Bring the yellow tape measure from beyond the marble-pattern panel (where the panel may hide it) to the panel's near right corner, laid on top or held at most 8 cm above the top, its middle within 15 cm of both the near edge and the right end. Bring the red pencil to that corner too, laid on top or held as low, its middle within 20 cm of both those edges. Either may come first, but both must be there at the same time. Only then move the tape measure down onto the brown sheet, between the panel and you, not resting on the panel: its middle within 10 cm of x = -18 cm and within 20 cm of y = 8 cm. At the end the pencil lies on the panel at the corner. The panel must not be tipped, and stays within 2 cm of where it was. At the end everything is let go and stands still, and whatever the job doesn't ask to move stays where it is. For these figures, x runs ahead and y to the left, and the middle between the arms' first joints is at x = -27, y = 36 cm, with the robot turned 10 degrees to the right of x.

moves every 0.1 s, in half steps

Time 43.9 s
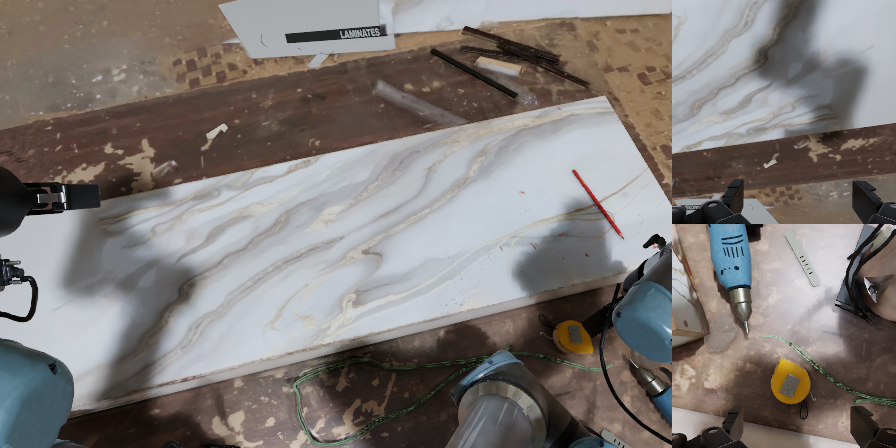C565 R609695296502600494409500459087 L412630321498587549400500495088

hold
hold
hold
hold
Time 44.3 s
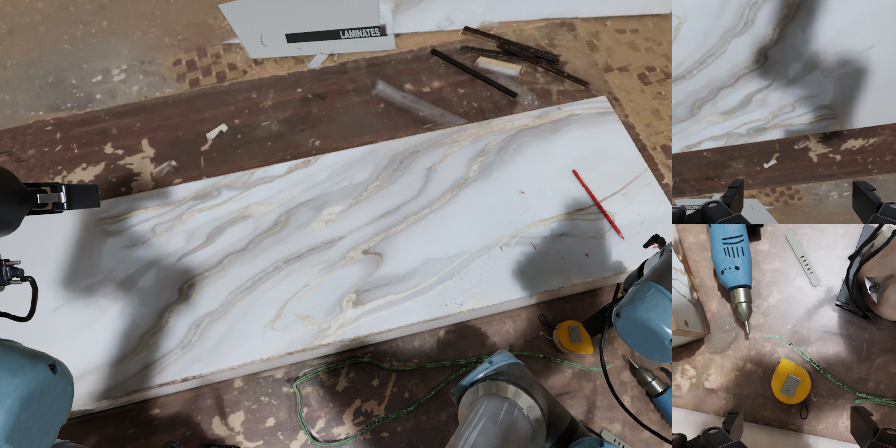C565 R609695296503600494409500459087 L412630321498587549400500495088

hold
hold
hold
hold
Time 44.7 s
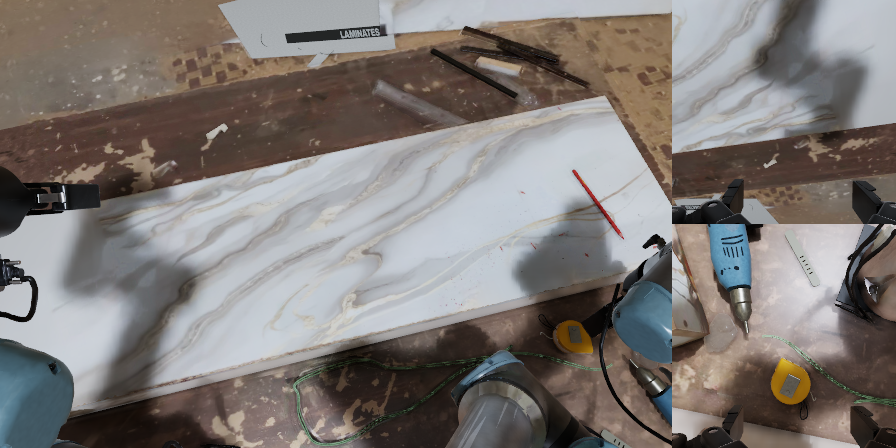C565 R609695295502600494409500459087 L412630321498587549400500495088

done
